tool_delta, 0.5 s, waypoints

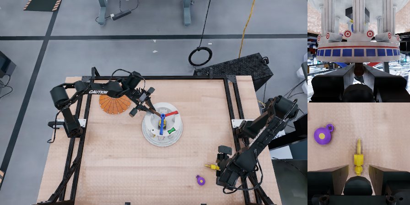R 293 984 83, -17 98 3, 20 1 98, 35. L -26 889 347, 76 36 -54, 58 -1 81, 13. Camera 1040, -2 91 41, 100 2 0

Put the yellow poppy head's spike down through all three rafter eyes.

R500500540500500499501 L500500500500500500487
